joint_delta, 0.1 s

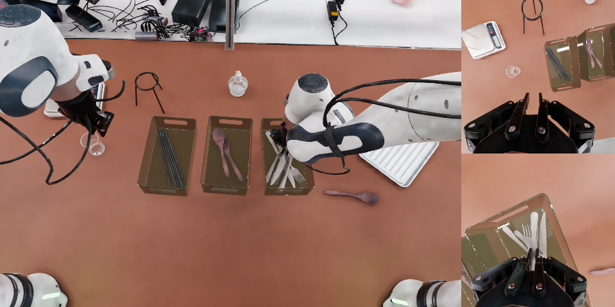R joints 26 27 9 -121 -8 148 63, 473 -194 40, 1 0 -100, -38 -92 0, 12. L joints -11 -17 -14 -139 -4 122 -8, 403 345 264, 0 0 -100, -24 -97 0, 27. Camera -5 5 961, 45 -1 -89, 1 -100 2

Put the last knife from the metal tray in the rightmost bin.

R500500500500500500500513 L500500500500500500500501
